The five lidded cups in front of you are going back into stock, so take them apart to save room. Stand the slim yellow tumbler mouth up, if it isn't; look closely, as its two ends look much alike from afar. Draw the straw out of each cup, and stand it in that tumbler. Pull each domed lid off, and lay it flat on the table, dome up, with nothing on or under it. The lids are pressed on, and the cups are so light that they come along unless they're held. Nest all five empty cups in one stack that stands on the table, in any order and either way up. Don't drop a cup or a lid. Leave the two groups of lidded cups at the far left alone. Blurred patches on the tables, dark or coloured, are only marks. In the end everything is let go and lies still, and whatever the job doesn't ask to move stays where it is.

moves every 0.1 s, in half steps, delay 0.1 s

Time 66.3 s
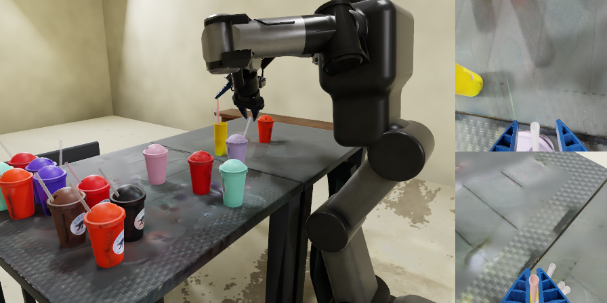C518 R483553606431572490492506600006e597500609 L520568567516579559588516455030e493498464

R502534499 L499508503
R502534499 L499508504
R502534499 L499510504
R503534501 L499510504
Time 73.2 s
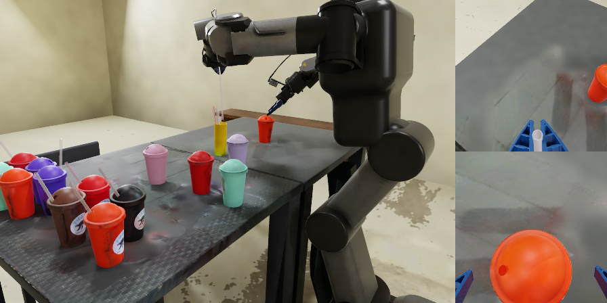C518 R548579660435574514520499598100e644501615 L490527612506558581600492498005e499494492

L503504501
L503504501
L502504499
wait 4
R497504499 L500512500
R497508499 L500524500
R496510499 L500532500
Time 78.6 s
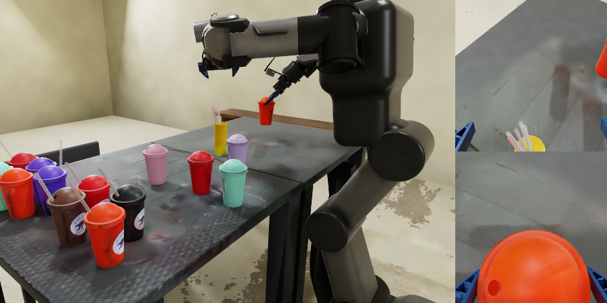C518 R544566660435574514519499598085e643496616 L490530604506558581600491499100e496495484

hold
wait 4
L501504497e500502500
L504512494500504500500e499506496
L509522491499506498500e499514492
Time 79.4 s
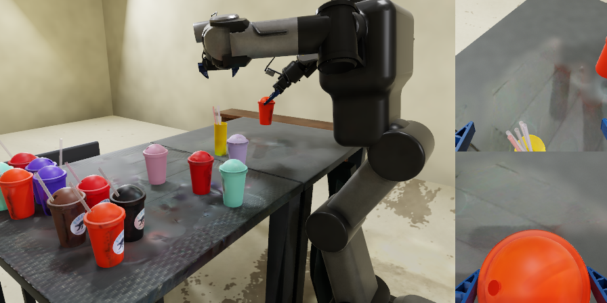C518 R544566660435574514519499598085e643496616 L490530604507558581600492498100e495496483

L516530484501508496500e497522486
L522538478503512495500e497528478
L527544472503514495500e498534473
L532550468503514495500e500538468
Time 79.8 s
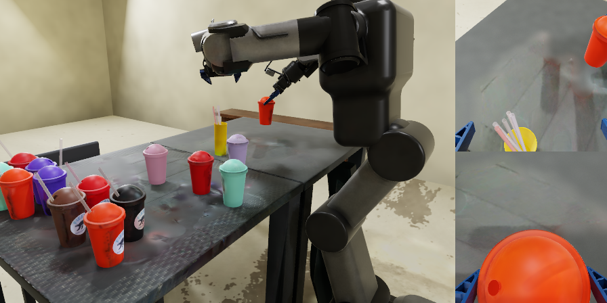C518 R544566660434574514519499598085e643496616 L494537600514557581599490490100e495500480

L537552465506516492500e501542464
L539554458508516491500e503546457
L541556453508516491500e507550451
L546552449510516492500e510550446
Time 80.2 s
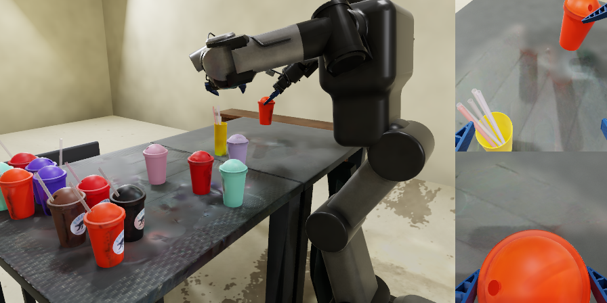C518 R544566660434574514519499598085e643496616 L502547592526553581596486477100e495509472

L547548444514514491500e514550441
L546546441516512491500e517548437
L545544439516508491500e523546436
L545538439516506491500e526544432
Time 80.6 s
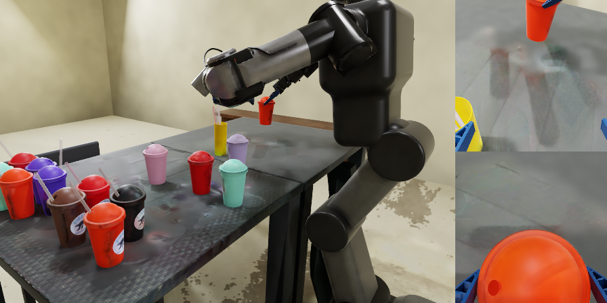C518 R544566660434574514519499598085e643496616 L512557581538542582593485466100e499518460

L544532437516506492500e532540430
L542526436516502492500e536536429
L540522436517498494500e539530426
L535520436517496494500e543524427
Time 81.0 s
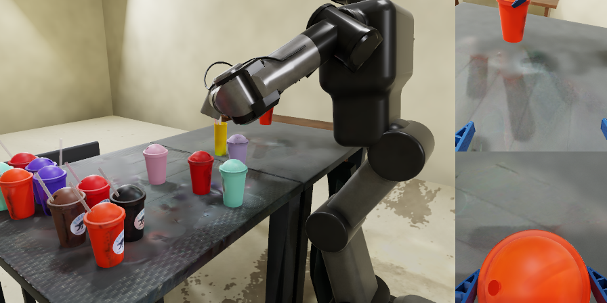C518 R544566660434574514519499598085e643496616 L521562569542530586591486460100e505526446

L532516437517494494500e546518428
L530514437516490497500e548512429
L528510438512488498500e548506429
L525508441510488499500e549500433
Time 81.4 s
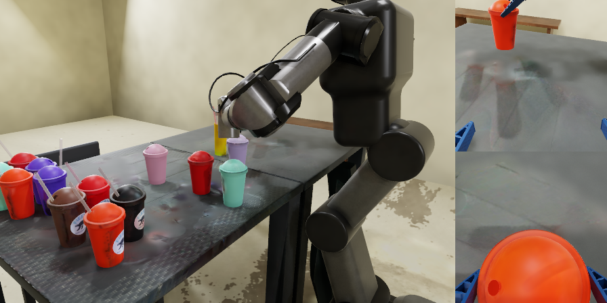C518 R544566660434574514519499598085e643496616 L528565556538518591592490463100e514530432

L522506444509486501500e549496439
L520508447507486502500e548492442
L518506448504486501500e546488447
L515506451503486501500e543484452
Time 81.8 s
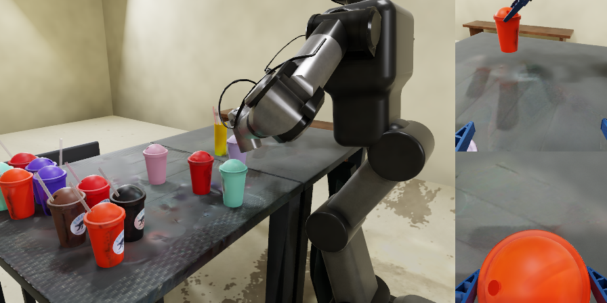C518 R544566660434574514519499598085e643496616 L533566545530512595595494471100e523529420

L515506455501486502500e541482457
L514504460499488503500e538482462
L513502464499490503500e534480468
L510502467499490503500e528480472
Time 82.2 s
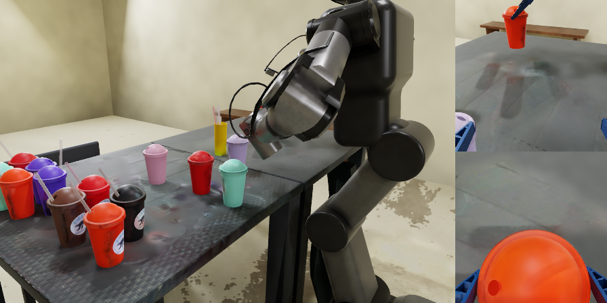C518 R544566660434574514519499598085e643496616 L536567537521512597598496479100e531525411

L510504472499490503500e526482477
L509504476499492503500e521484480
L506502481e516488486
L504502488498496501500e511490490
